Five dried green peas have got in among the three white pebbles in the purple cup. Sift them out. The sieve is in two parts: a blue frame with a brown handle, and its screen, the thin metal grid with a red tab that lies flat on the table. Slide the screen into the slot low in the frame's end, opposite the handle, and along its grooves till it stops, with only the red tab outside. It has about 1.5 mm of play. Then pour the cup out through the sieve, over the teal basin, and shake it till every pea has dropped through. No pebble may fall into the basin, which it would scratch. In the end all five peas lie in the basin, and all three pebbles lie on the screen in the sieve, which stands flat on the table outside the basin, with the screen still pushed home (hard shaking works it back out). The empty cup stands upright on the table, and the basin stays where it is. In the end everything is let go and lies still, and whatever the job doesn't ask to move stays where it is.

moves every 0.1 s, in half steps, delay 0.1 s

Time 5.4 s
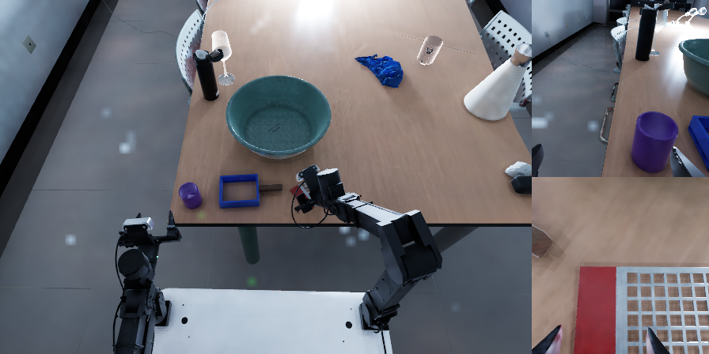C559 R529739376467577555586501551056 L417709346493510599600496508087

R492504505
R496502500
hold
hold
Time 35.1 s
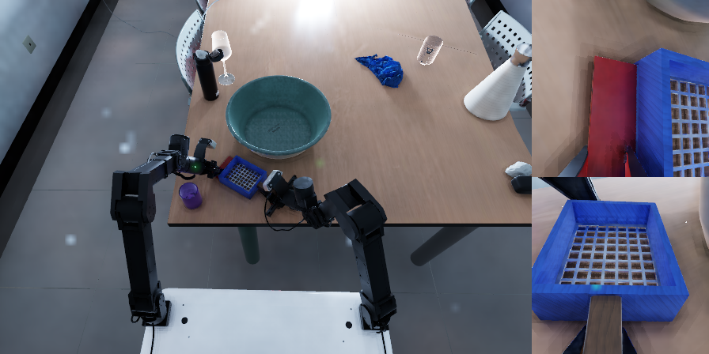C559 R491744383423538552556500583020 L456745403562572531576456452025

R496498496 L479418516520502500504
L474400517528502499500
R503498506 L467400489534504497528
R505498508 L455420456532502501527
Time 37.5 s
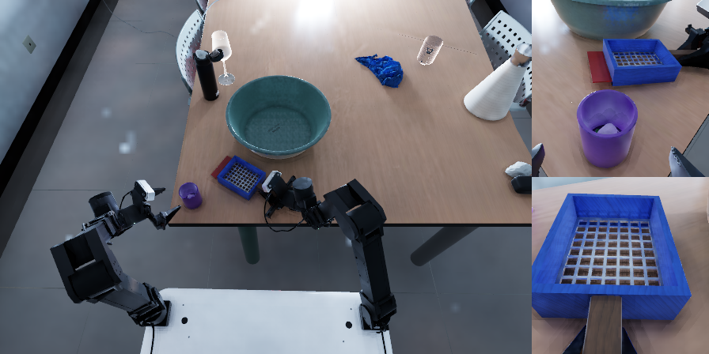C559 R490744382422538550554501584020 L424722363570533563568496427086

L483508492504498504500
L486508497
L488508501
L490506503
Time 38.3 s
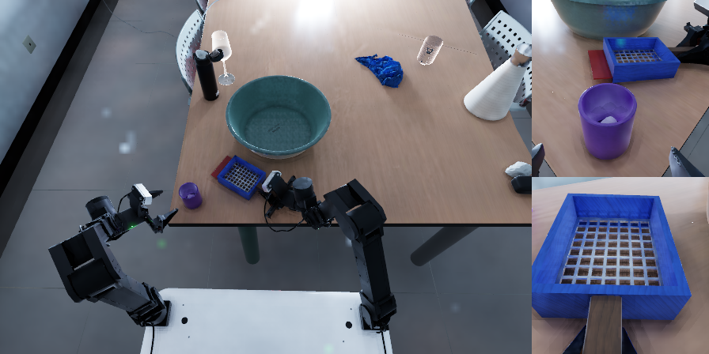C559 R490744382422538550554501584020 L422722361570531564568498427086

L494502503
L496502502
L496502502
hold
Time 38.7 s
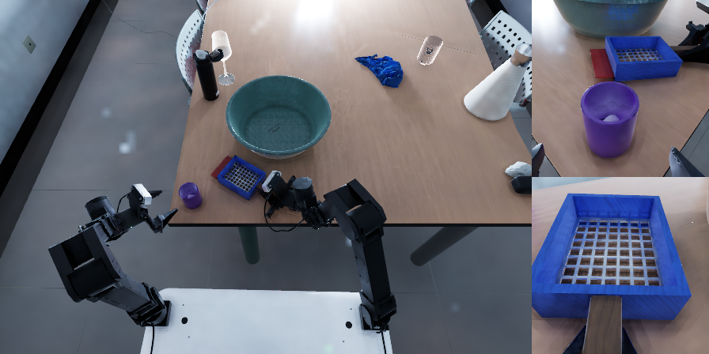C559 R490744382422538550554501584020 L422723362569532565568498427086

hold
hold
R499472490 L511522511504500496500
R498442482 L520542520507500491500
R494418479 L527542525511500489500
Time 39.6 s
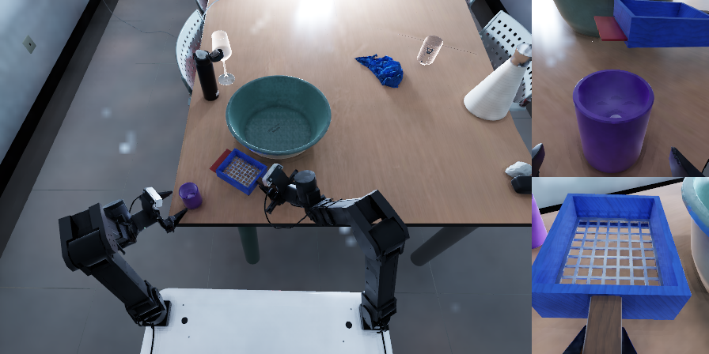C559 R492728378423539551555500583020 L427734367571524567569499428086

R491426475 L522510524506500495500
R492422479500496504490 L520508522
R492418479 L520506522504498498500
R492420479502496504490 L518506520
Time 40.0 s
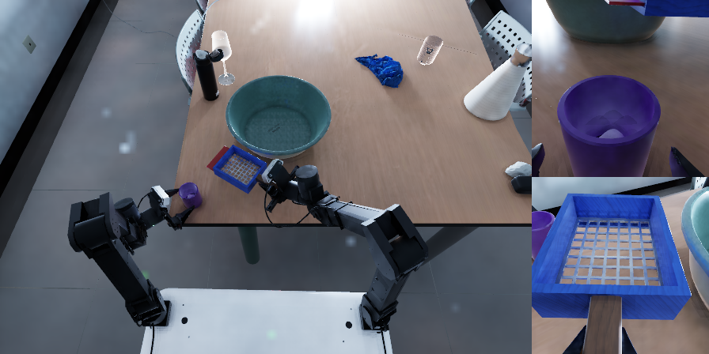C559 R492715374423541550555501584020 L431736371572520567568499427086

R503430508502494504490 L516504519
R516442535500492504490 L516502517
R516458535500494502490 L511500511
R514480537500492502490 L505500506
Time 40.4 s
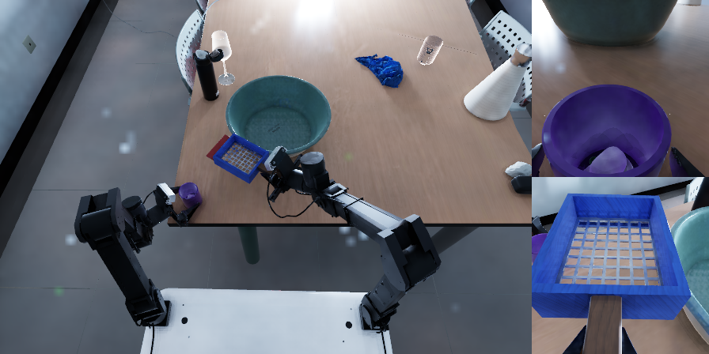C559 R495704378423540550555501584020 L435737375572519567569499427086

R513496547498488502490
R519496554500490502490
R520492556502490504490 L500500500500500498464
R516490557502488504490 L500500500500500498464
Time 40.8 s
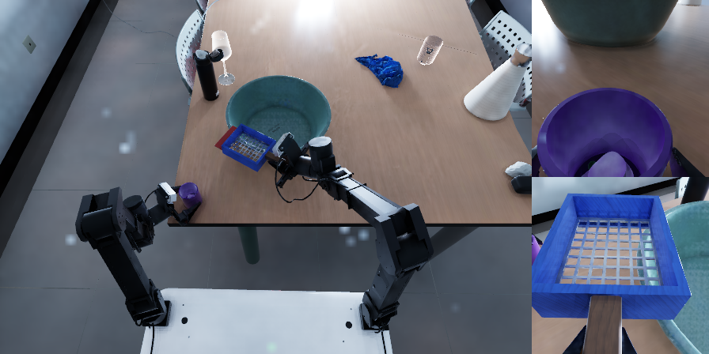C559 R500704388423542548554503584020 L435737375572519567569499427080

R513492553502486504490 L500500500500500500477
R517494555502488504490 L500500500502500500488
R517494555502488504490 L500500500500500500487
R517492551502488504490 L500498500500500500487
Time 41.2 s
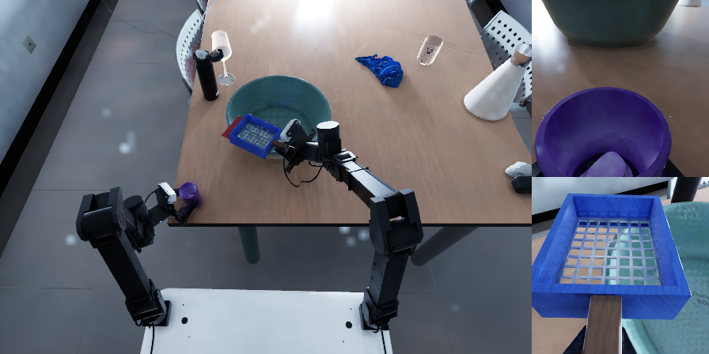C559 R505705401422542545552504586020 L435737375572519567569499427064

R517494553500488504490 L505478506500498502490
R517496555500488504490 L509456511502496504490
R515496545500488504490 L509452513
R514500537502490504490 L509446513500494502490
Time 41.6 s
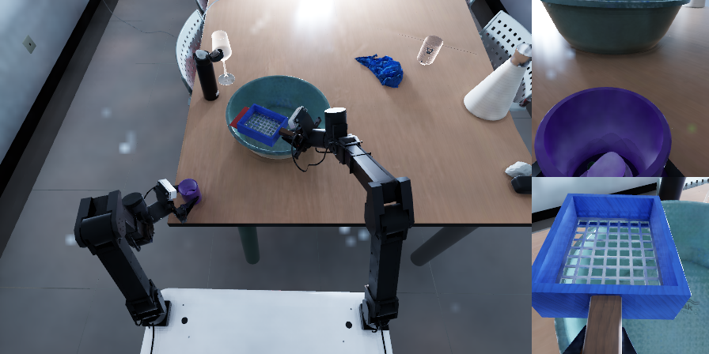C559 R511706413421543544550504586020 L436732376570519569570501428064

R512500535502490504490 L512436517498492504490
R512502535502490504490 L512430521501494506490
R513502531503490506490 L512434521500494504490
R511502527503490506490 L512436521498492504490
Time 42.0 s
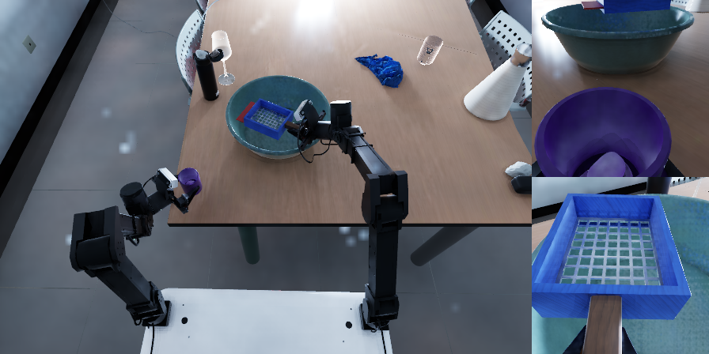C559 R516709422421544543550504587020 L438720380567520571572504431064

R508500523503490506490 L512434521501492506490
R499494510503490506490 L515436527501492508490
R492490497503490506490 L521438532503492508490
R485484491503490506490 L521438534503492508490
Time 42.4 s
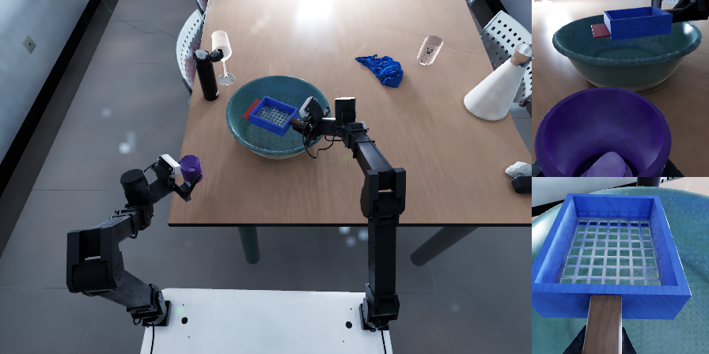C559 R520712427421544543550505587020 L441708384563523574575508434064

R483482492503490506490 L524442540503492510490
R485484491503490506490 L529446547505490512490
R485488489503492506490 L529452547505492514490
R489490493503494506490 L531460551506492516490
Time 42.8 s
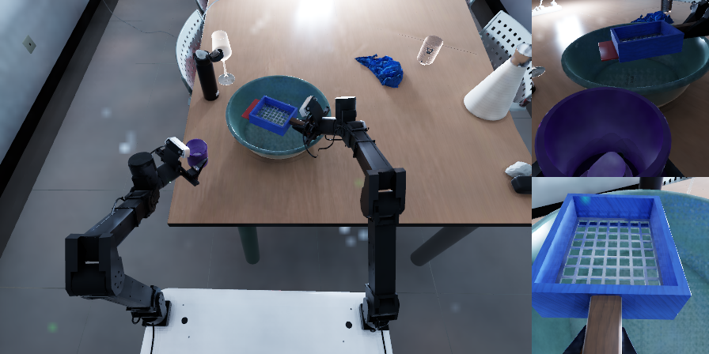C559 R519711427420543541548505588020 L447698392558525577577514438064

R494492497 L534464555506492516490
R498492498 L536466555508492515490
R500496500 L534466557508490515490
L536464559510490517490
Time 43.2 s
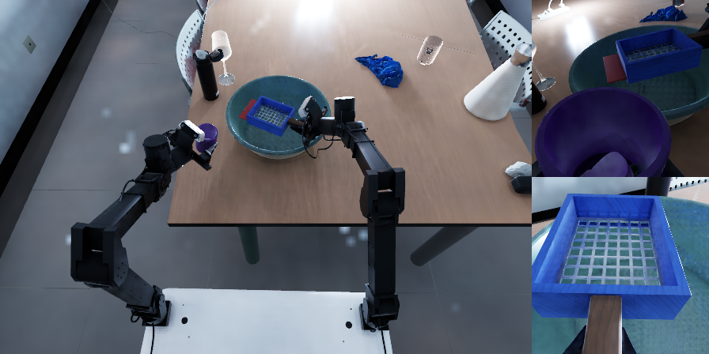C559 R517710426418541540546505589020 L454692402552528580578522441064

L534466557510492515490
L534470557510492519490
L536472561510492521490
L533476553510494521490
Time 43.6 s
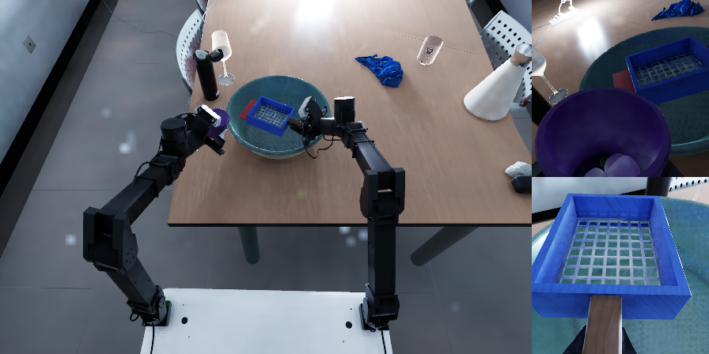C559 R517710426418541540546505589020 L462687413546530584577533446064

L533480553510494523490
L536482559511494529490
L529486547511496525490
L531490547511496527490
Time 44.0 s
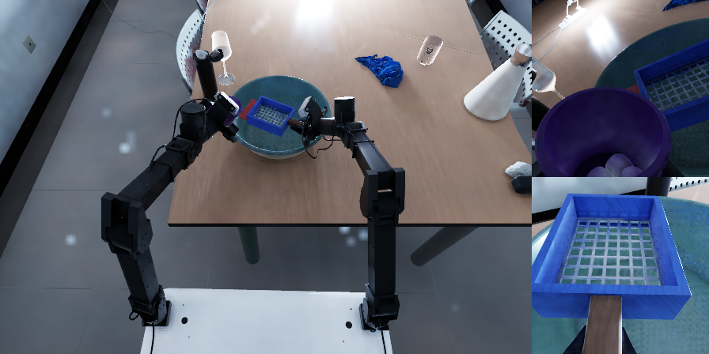C559 R517710426418541540546505589020 L470686424539533586572547449064

L536488557513496531490
L523488546513496525490
L524492538510498523490
L524486540512496523490
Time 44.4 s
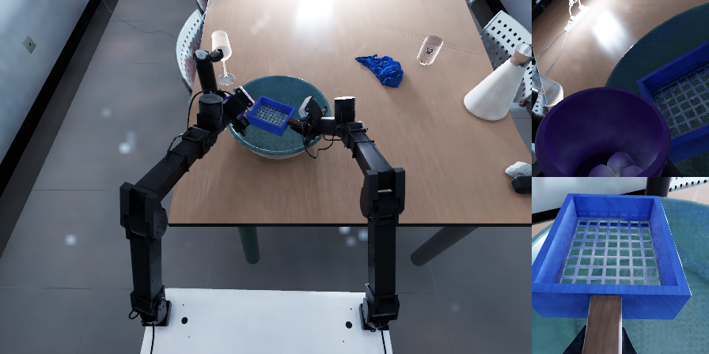C559 R518710426418541540546505589020 L476687432533534588563561452064

L520486540512496523490
L519490530508498517490
L515488525507498513490
L508486521507496511490
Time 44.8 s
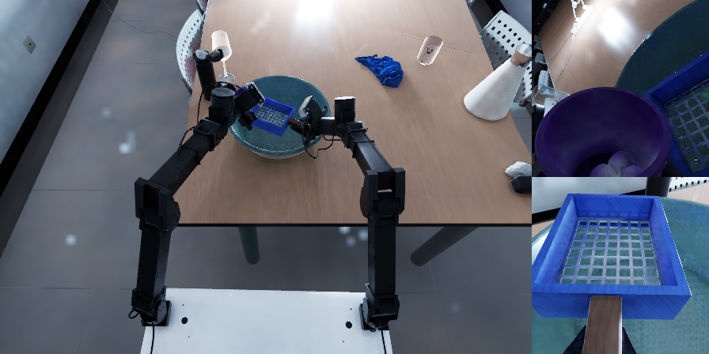C559 R518710426418541540546505589020 L481687439528534590555571456064

L508486517507498511490
L507486513507498509490
L507486513507498507490
L508484515507498507490
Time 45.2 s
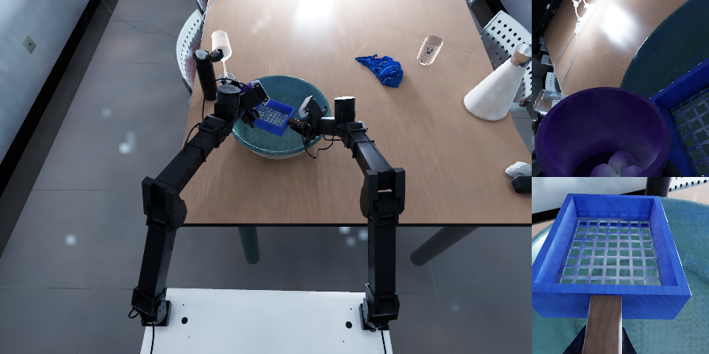C559 R518710426418541540546505589020 L482687442525534590551575457064

L507484513507498507490
L503486510507498505490
L501486506
L498484504
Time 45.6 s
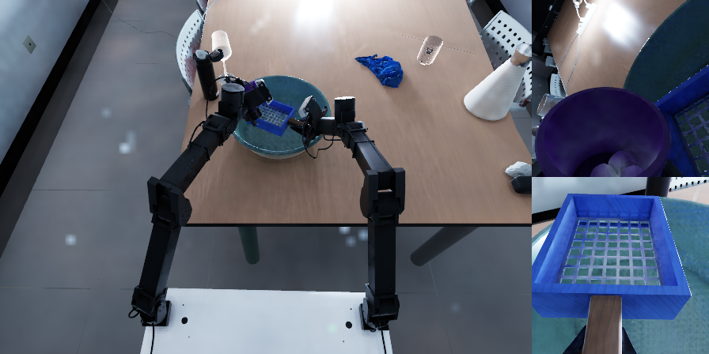C559 R518710426418541540546505589020 L484687444524534591548577458064

L496482502
L498484502
L498484502
L498484502
L500488502
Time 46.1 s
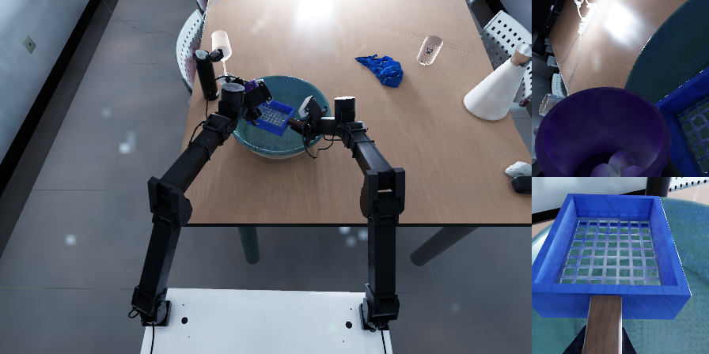C559 R518710426418541540546505589020 L484687445523534591547578459064

L500490500
L500494500
hold
hold
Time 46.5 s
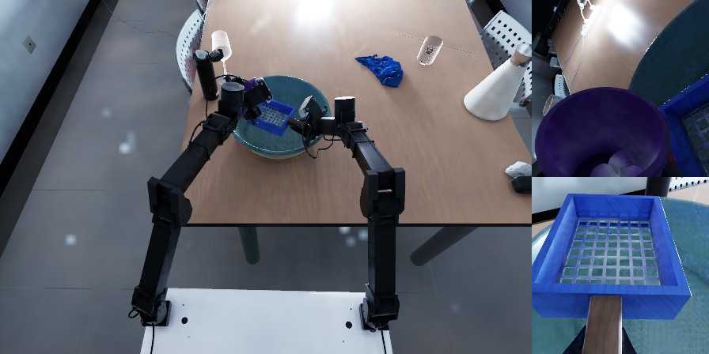C559 R518710426418541540546505589020 L484686445523532592548578460064

hold
L502504500503504514490
L504510502507510529490
L506516503510512537490
L506520503510514539490
L506526503508514541490
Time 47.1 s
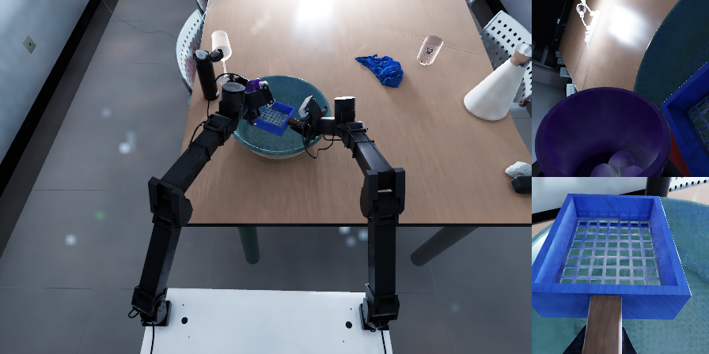C559 R518710426418541540546505589020 L484686445523531592532587463064

L506526503508514541490
L508522503508514541490
L510518501510514541490
L510514501510512541490
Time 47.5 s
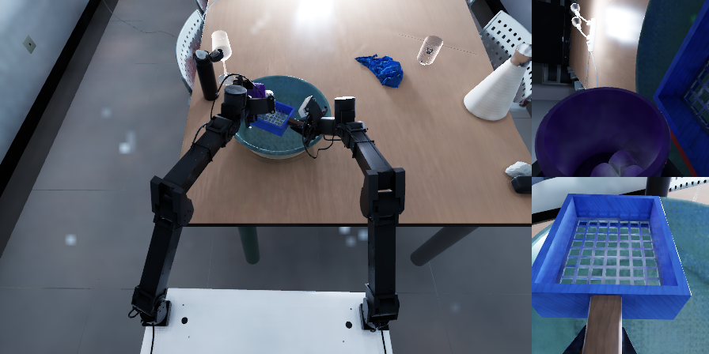C559 R518710426418541540546505589020 L485688445524532592505594466064

L512512501510512541490
L510510501508512539490
L510508501508512537490
L508508499507510533490
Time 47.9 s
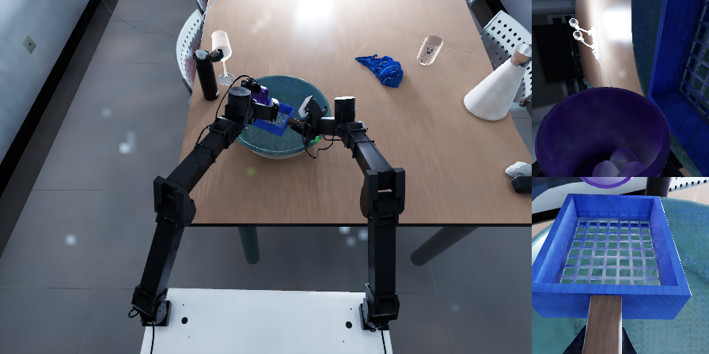C559 R518710426418541540546505589020 L488689445524531592480594474064

L508510497505510532490
L508510497505510532490
L508510497505510532490
L508510497505510532490
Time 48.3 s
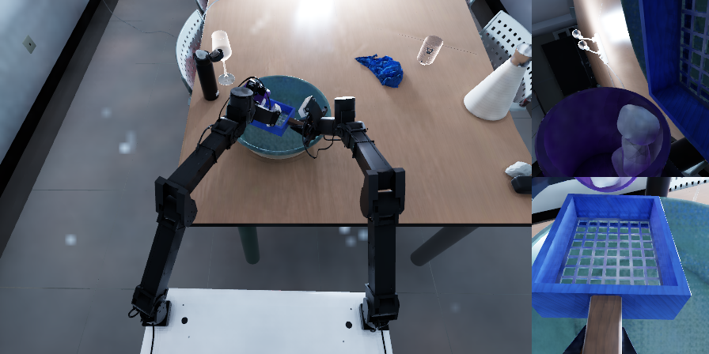C559 R518710426418541540546505589020 L489689445524530592460590481064

L510510497505510530490
L510512497505510530490
L510510497505510532490
L510506497505508532490
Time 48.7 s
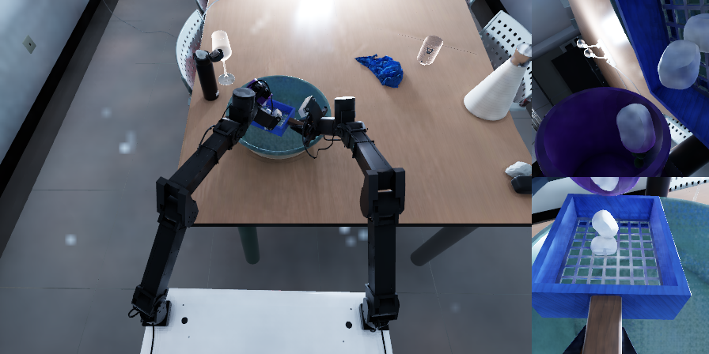C559 R518710426418541540546505589020 L491688444525530592443582488064

L508502495505508532490
L507502493503510532490
L507500493503510532490
L506498495505510530490
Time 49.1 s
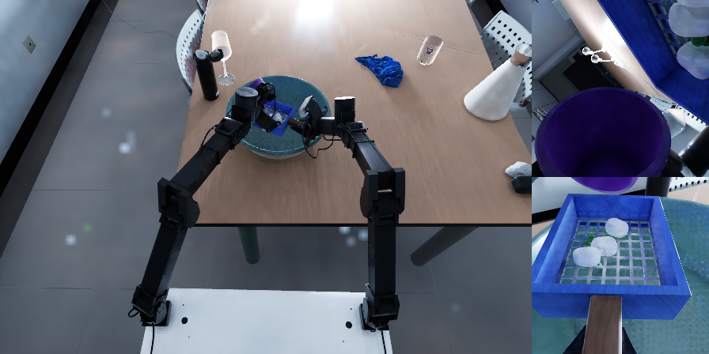C559 R518710426418541540546505589020 L493686444525530592429570496064

L508502495505510532490
L506508495500506522490
L502510498497502510490
L500514500
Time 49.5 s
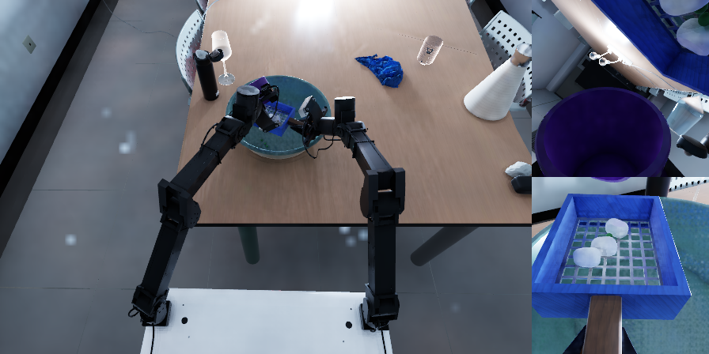C559 R518710426418541540546505589020 L494684443525530592420559503064

L498516500
L498514500
L498514500
L498512500
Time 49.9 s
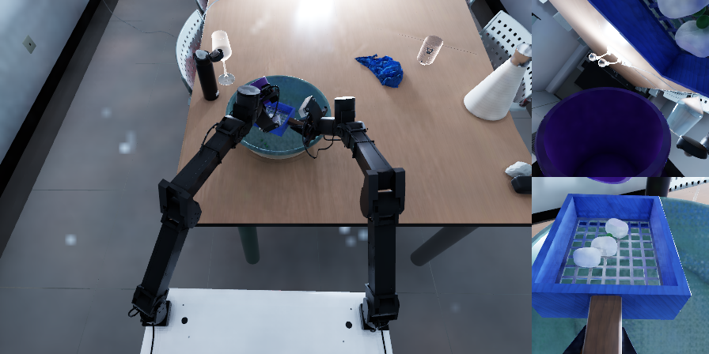C559 R518710426418541540546505589020 L494685443525531592419559502064

L498508500
L500508500
L500504500
hold
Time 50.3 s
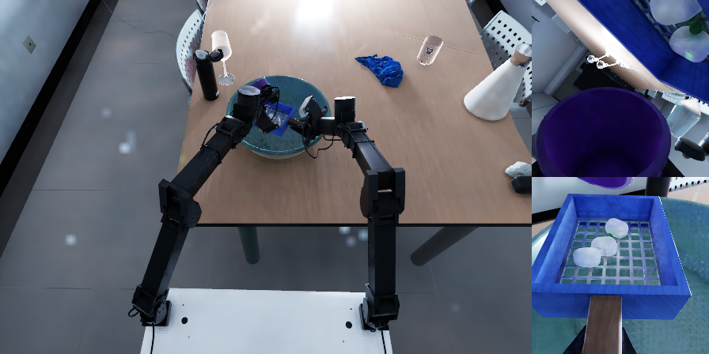C559 R518710426418541540546505589020 L494686443525532591419559502064

hold
hold
L500500500490486457490
L500500500477472414490
L500496502471462386490
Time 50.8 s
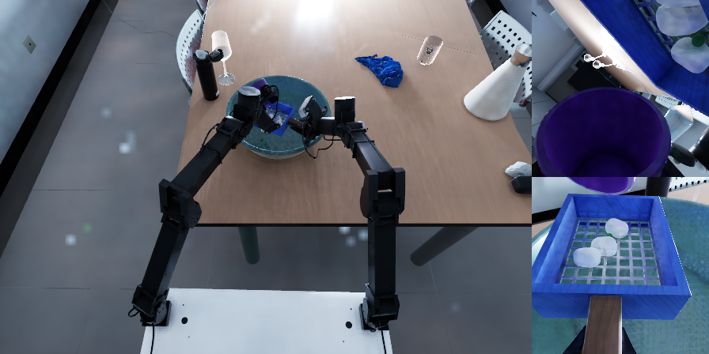C559 R518710426418541540546505589020 L494687442525533591428569495064

L500492502470460378490
L484484478473470410490
L467474455476482444490
L470460459487492469490
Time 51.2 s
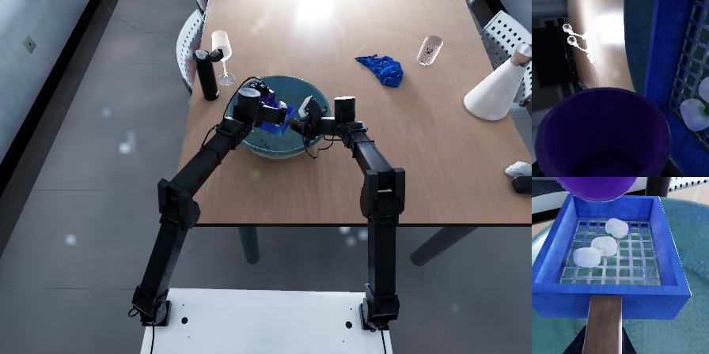C559 R518710426418541540546505589020 L492689440523537590482593467064

L468466457491494473490
L463500447485494473490
L467510447485494475490
R508476517490504503490 L469500453491494475490
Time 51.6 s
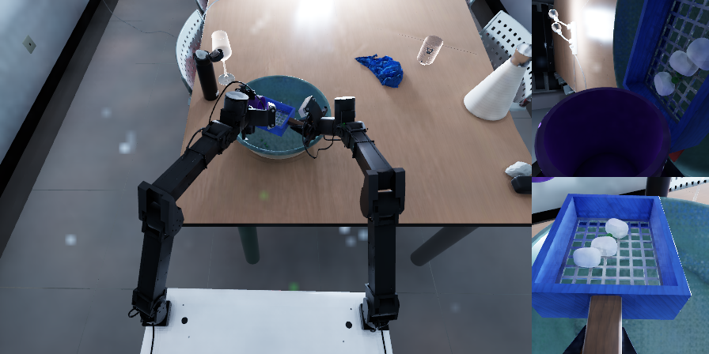C559 R518710426418541540546505589020 L485689430523543587497590456064

R515454533483508508490 L467496453491496475490
R522446542475512513490 L467502451489496475490
R517480524477508508490 L479494470494496480490
R492512477473508507490 L497486488492486463490
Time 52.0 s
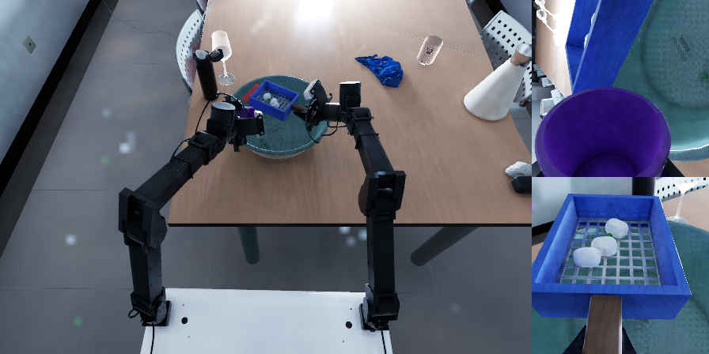C559 R521698433418539542550512586020 L477692421525547584510585449064

R472522442471508509490 L504484498488474441490
R457504432475510513490 L506486497483468429490
R470482463491508509490 L506482499489478449490
R504484520495508507490 L506482499497490474490
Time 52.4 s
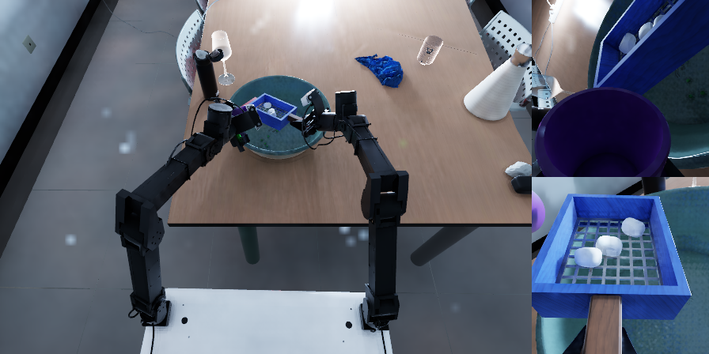C559 R516702423418542538552531579020 L476692421525548584543573446064

R532500561490510505490 L504482500501498490490
R543514572484510506490 L504482500503500494490
R528524541482506504490 L504482500
R492520483488500501490 L504482500
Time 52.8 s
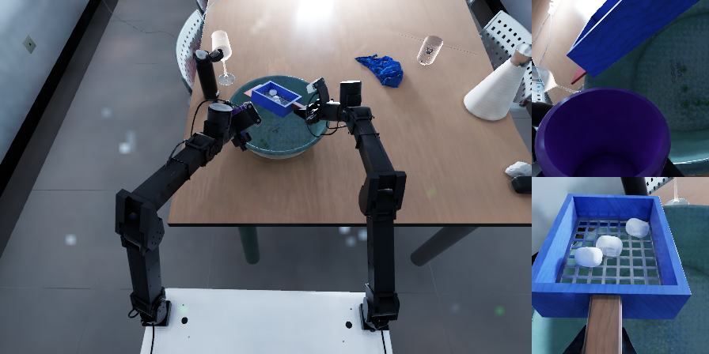C559 R521699433419540542556535575020 L477692421525547584549569447064

R464510441494496501490 L502486500
R453494430 L502490500
R470482463508500501490 L502494500
R504488522508502501490
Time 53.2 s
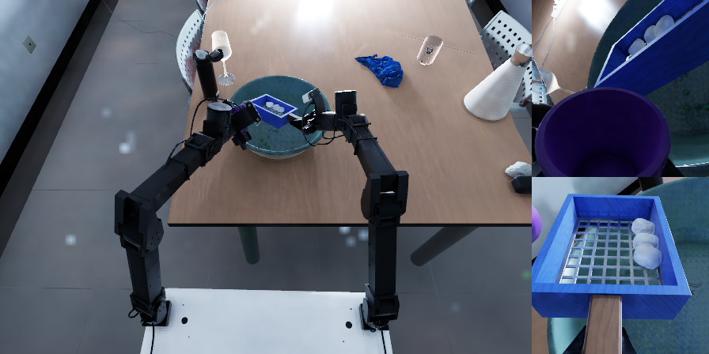C559 R515701422417542538554541574020 L477690421526546585550569447064

R534500563
R544512574
R526522542496500496490
R492522483494498497490
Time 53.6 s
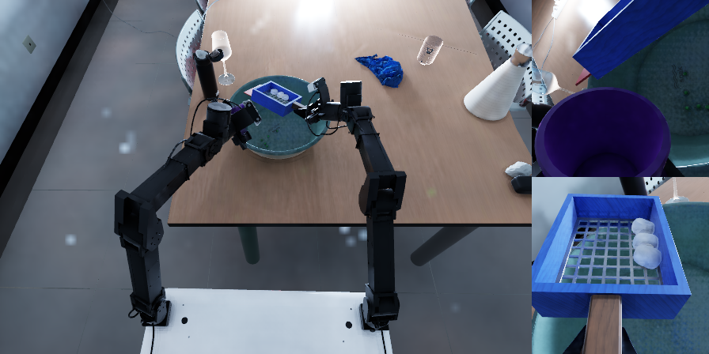C559 R521698433418540542556538574020 L477690421526546585550569448064

R469512449
R465494449
R475482466510500501490
R488490481508502499490
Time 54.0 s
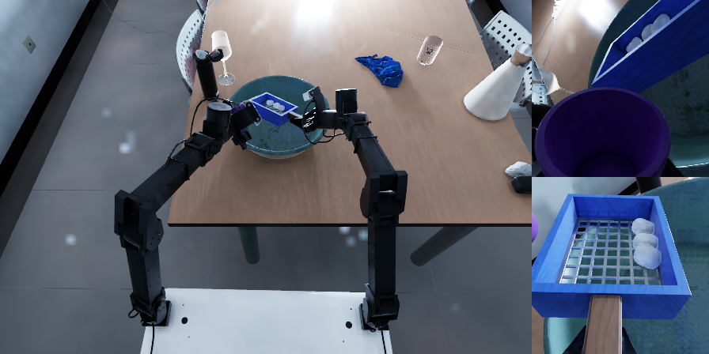C559 R516701424417542538554540574020 L477690421526546585550569448064

R500496504
R508496517
R508496521
R510508519
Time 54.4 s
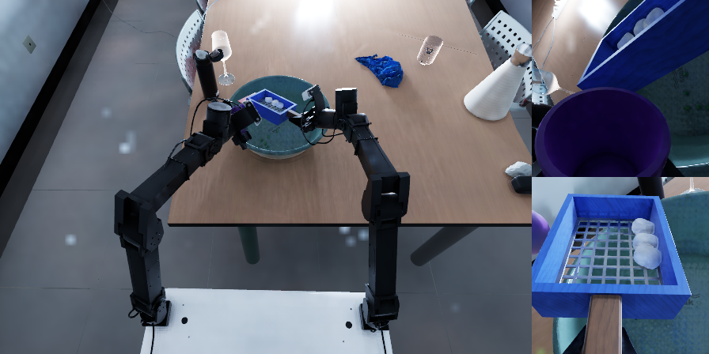C559 R516697424417540540554538575020 L477690421526546585550569448064

R508514515
R508510515
R508506515
R505506510
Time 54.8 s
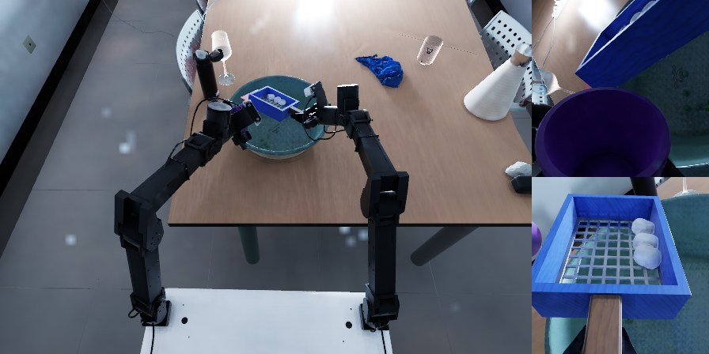C559 R518697427418541540555538574020 L477690421526546585550569448064

R500510504
R498510500
R496510500
R496510500
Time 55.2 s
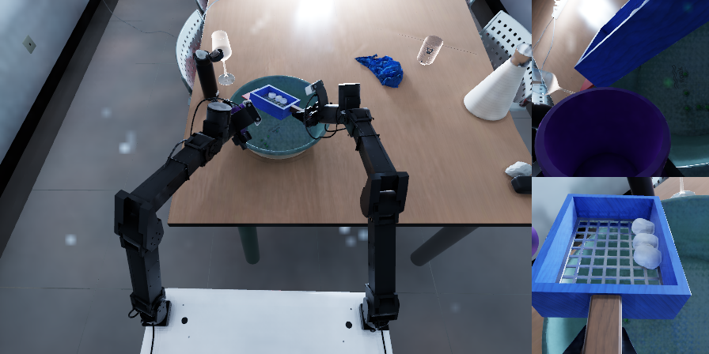C559 R518697428418541541556538574020 L477690421526546585550569448064

R498510500
R498508502
R498504500
hold
hold
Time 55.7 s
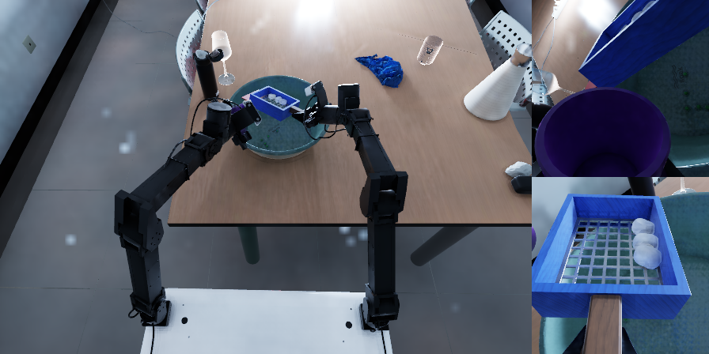C559 R518698428418541540555538574020 L477690421526546585550569448064

hold
R485496475504500498490 L482506482497502492490
R469492451509498493490 L464512463494504484490
R470482461512498495490 L469510471497504486490
R470470463518498494490 L463512472496502484490
R476480456517502492490 L460520458494504479490
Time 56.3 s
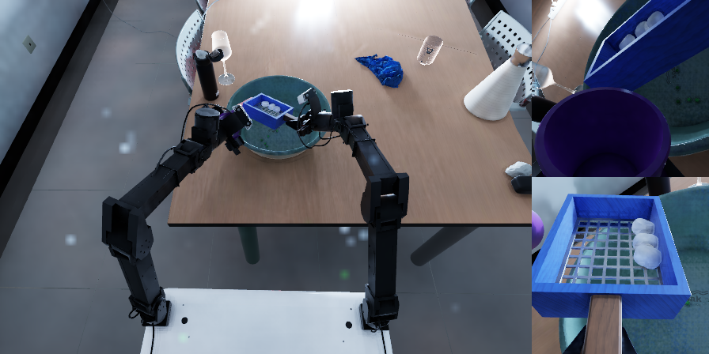C559 R513699420418542538554536576020 L472691415531545584554564445064

R473486452515504490490 L457520450492508477490
R465484449515502492490 L451516453494506477490
R467486447515502492490 L453518450493506475490
R473488450515502492490 L457520452494506477490
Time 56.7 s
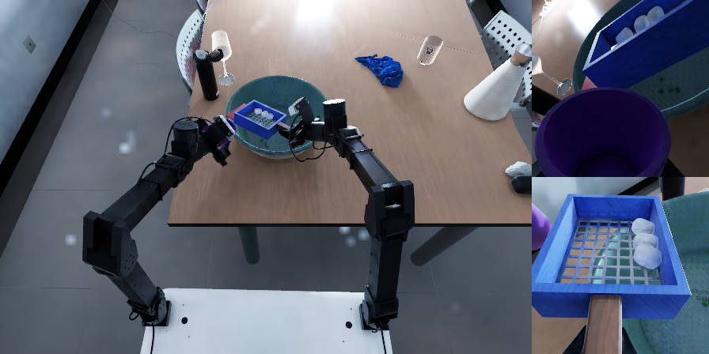C559 R507697408419544540555528579020 L463694405540543581561553441064

R473490452516502494490 L457518452494508477490
R471492451516502494490 L455520448493508475490
R471492451514504495490 L457520450493508475490
R471490451513504493490 L459526450491508475490
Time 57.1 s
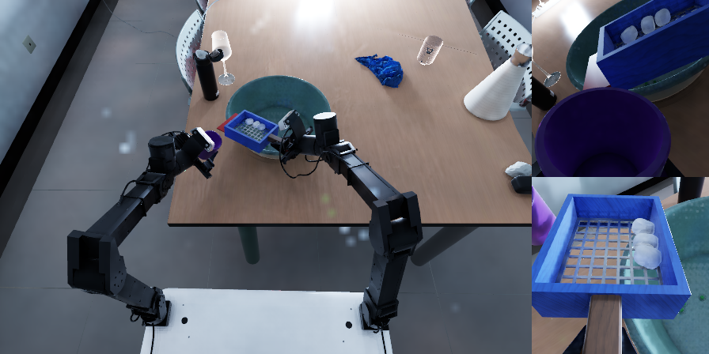C559 R500698396420544541554521582020 L453696396549539578567541438064

R471490449513504493490 L459532450491510475490
R473492452514504495490 L461534452491508475490
R473494452514504495490 L465542455491510475490
R471496451514506495490 L468548457493510473490
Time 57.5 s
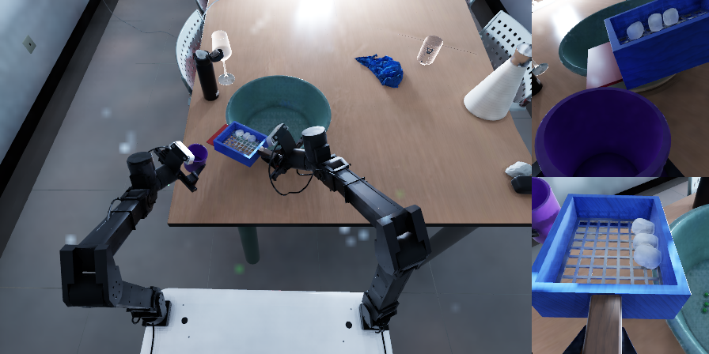C559 R493697384421545542553514584020 L445701386557533575570527434064

R474496456514506495490 L470550461491510475490
R479514470512506497490 L477558468491508475490
R488536483510506497490 L481566472491508475490
R495542494508508497490 L485564473492508479490
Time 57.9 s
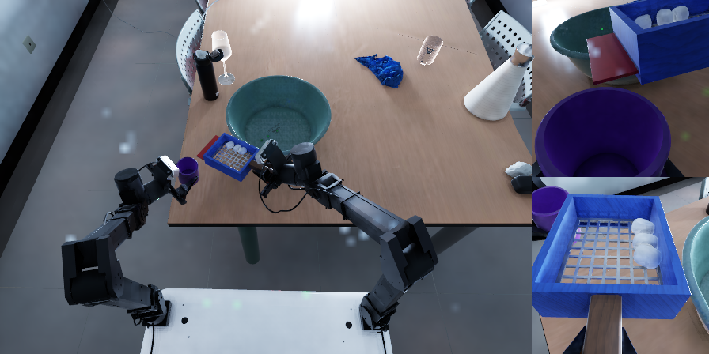C559 R488700374422545544552507585020 L438710380565526572571513431064

R499548508508508499490 L488564477494508480490
R502556520508506501490 L490570479496508480490
R506552521504506500490 L492562483494506484490
R508552521504506502490 L497556488497504490490
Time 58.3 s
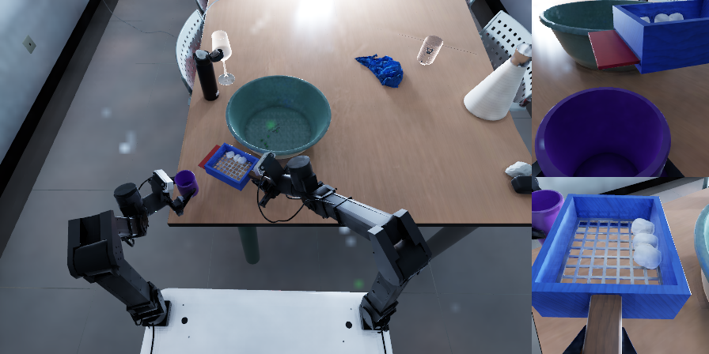C559 R487712373423546545553506585020 L435722376570520569570502429064

R504556524506506503490 L501564492499504494490
R504548520506504501490 L501558490
R506550518 L501540492
R504554522506504501490 L503534494
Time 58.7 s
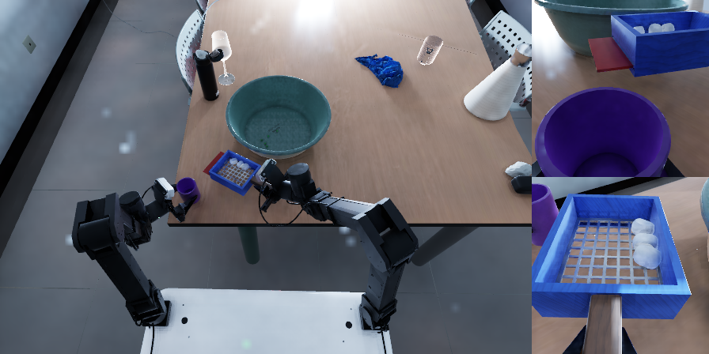C559 R488723375423546545553505585020 L435731376571518568569500428064

R506550518 L503532492
R508554515 L503528492
R506556520506504503490 L503526492
R506548518504504502490 L503524492494502499490
